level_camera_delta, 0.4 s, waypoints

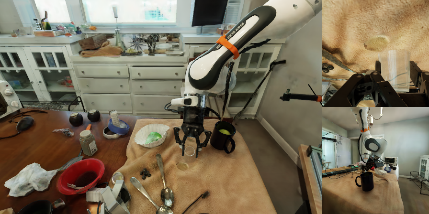R 102 441 405, -12 82 -55, 96 -5 -28, 46. Camera 511, -1 51 86, 100 1 0

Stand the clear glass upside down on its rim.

R481518507470501515460
